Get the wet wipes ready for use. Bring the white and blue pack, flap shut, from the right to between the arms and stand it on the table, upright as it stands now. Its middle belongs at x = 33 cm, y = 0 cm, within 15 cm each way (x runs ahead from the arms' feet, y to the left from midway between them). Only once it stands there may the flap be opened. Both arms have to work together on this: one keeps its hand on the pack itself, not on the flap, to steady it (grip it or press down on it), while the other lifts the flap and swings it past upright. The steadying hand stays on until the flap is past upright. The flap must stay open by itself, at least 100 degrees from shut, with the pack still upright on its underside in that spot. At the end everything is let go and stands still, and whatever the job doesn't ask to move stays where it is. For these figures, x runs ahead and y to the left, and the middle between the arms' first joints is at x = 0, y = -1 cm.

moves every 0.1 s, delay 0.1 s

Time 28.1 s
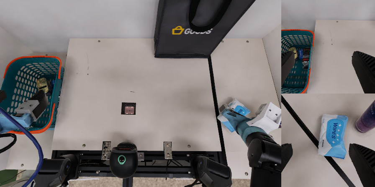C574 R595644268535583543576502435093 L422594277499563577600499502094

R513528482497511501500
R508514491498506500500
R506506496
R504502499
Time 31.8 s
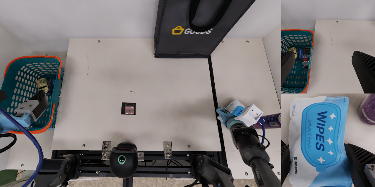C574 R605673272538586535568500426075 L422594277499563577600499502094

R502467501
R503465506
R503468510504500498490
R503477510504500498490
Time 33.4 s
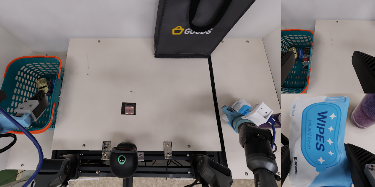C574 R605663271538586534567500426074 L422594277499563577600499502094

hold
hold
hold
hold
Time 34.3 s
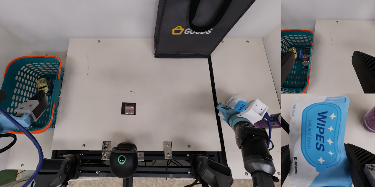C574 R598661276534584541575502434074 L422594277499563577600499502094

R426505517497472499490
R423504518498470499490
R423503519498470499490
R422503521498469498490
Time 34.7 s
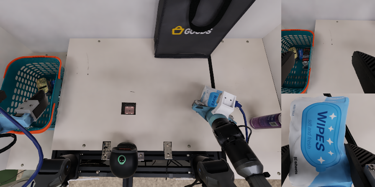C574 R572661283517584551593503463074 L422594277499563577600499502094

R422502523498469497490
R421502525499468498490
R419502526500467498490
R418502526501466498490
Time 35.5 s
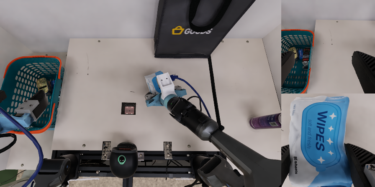C574 R518661301480584550593501536074 L422594277499563577600499502094

R427505518500468499490
R445514512500477499490
R461523506499485499490
R480527501499494500490 L504502505499500497481
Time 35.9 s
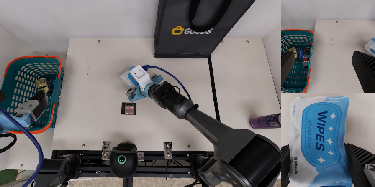C574 R496664308466584541577500564074 L422594277499563577600499502094

R490525499 L508504511497499494481
R495519498 L522512526493498487471
R497517497 L533518538489497481480
R498513495499499500520 L545524547487495477472
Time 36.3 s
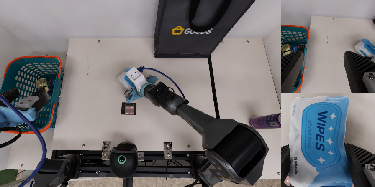C574 R493670309464584540575500566074 L426598281504568573600491503062

R499509495499499499520 L553527550485493475480
R502506496500503500514 L562532547484492475471
R507507496499507501500 L566536542483491476480
R509508492505505507500 L568541534481490479471
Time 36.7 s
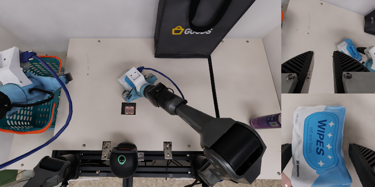C574 R492671310463582543576500565092 L442611296517580558594469515025

R510508488511502512500 L569540527482489481480
R509507485518499516500 L570543520482488484494
R509505486523499518500 L570546515481488486500
R510502489524501517500 L568549507481487488500
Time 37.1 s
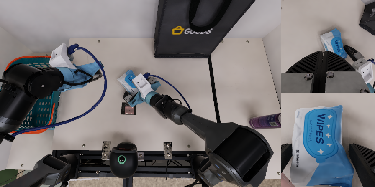C574 R494671308452568556577502564092 L464627303526588541584459535000

R510501491523503516500 L567551502481486490500
R508505491516503510500 L561548497483487492500
R507507490510502506500 L555545494485488494500
R505510491503501502500 L541532495490491496500
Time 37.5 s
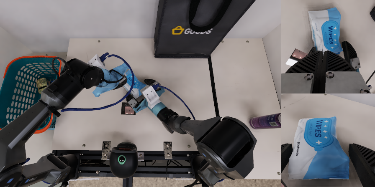C574 R496668308443540572579501562092 L484646302528593524574463556000

R505513491 L530521496493493497500
R504515491497500497500 L518508500497496497500
R504517490496500497500 L511501502500498497500
R504518490495499496500 L507498503
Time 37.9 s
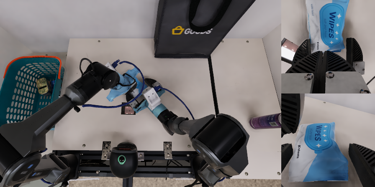C574 R496666308443534574579500561092 L491654300528594518569467564000

R505518490495499496500 L506497503
R504515492496499497500 L506498502
R503512494497500498500 L505498501
R501507496 L505498501
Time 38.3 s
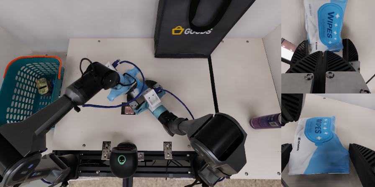C574 R497669306443538573579500561092 L492653301529594519569466564000

R500502498 L503499501
L502499501
hold
hold
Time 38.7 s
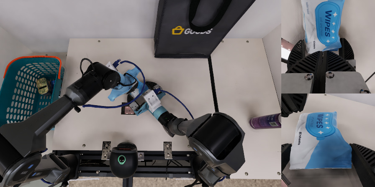C574 R497671305443539573579500561092 L493653301530594519569465564000

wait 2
R500500500500500500479 L505503500
R500500500500500500479 L510505500499500501500
R500500500500500500486 L520511501498500502500
R500500500500500500488 L526516501498500503500
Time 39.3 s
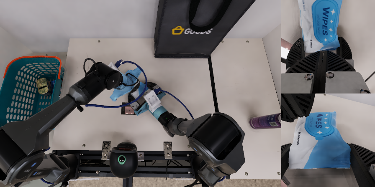C574 R497671306444539573579500561084 L496654301530594519568465564000

R500500500500500500488 L518522500498500503500
R500500500500500500489 L508524499499500503500
L499520502
L494516504
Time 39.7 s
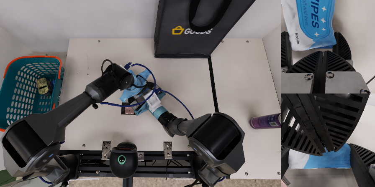C574 R497671306444539573579500561083 L503660301529594516568468566000

L493511503
L493507502
L493505500
L493504500
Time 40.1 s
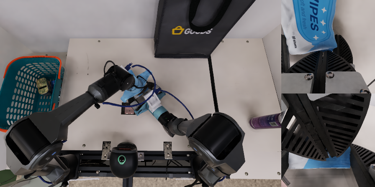C574 R497671306444539573579500561083 L503662302529594517568467566000

L493504500
L494503500
L496502501
L497501501
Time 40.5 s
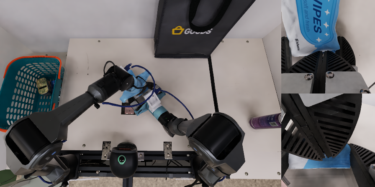C574 R497671306444539573579500561083 L502663301528595517569468565000

hold
L496500502
L493499505
L491499507
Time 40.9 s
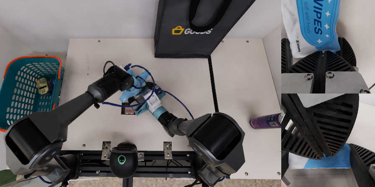C574 R497671306444539573579500561083 L502664302528595517569468565000

L490499508
L490499509
L490499509
L492499506
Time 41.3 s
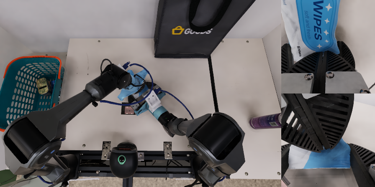C574 R497671306444539573579500561083 L500663303528594517570468564000

L494499505
L494497505
L494495505
L494493505
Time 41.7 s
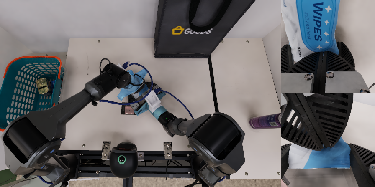C574 R497671306444539573579500561083 L500663304528594517570468564000

L494491505
L494489505
L493487506
L492483508502498501500
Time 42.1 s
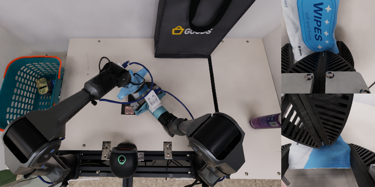C574 R497671306444539573579500561083 L500662303528595516570469564000

L491480510503498500500
L487477513505497500500
L484475516505497500500
L479474521506497499500
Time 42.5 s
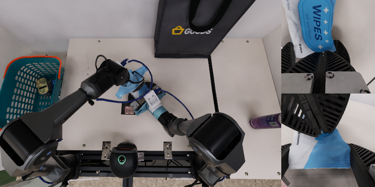C574 R497671306444539573579500561083 L498657305528594518570467564000

L476475523506497499500
L478477523506499497500
L479479523505500496500
L479484524504501495500
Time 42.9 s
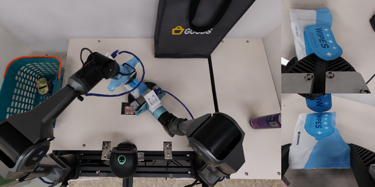C574 R497671306444539573579500561083 L490652313528593524568463564000

L480489525504500495500
L484494523503500495500
L488498522502500496500
L493501518501500497500
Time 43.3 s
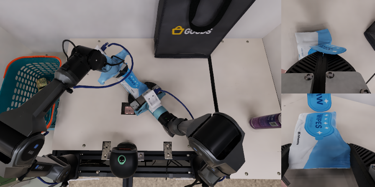C574 R497671306444539573579500561083 L481651320530591527567460563000

L496504514
L500502510
L502500508
L504498506501500497500
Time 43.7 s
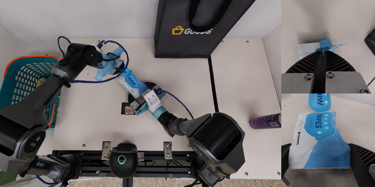C574 R497671306444539573579500561083 L477654324530591527567460563000

L506496504501500497500
L506495504501500497500
L506496503
L505496503
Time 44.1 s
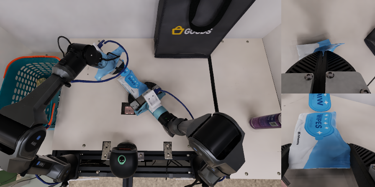C574 R497671306444539573579500561083 L477654324531591527567459562000

L505496503
L504496502
L503497502
L502499501
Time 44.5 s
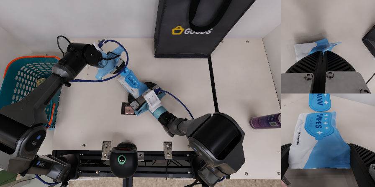C574 R497671306444539573579500561083 L478653325532591527566458562000

hold
hold
hold
R500500500500500500514 L501495497
R500500500500500500511 L501490494501500499500
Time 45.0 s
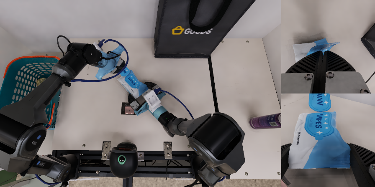C574 R497671306444539573579500561084 L479653325533590528566457562000

R500500500500500500508 L497477485503500496500
L493465475505500494500
R504495494 L479462461508500491500
R508491489 L466465454510499489500
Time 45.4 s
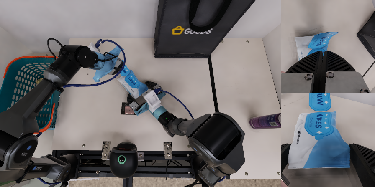C574 R497671305444539573579500561092 L478646320537588531564452560000

R516480479 L461472455510499489540
R521471472 L464476460509500490540
R524461468 L476482471507501493540
R526455466 L484488479505501495540
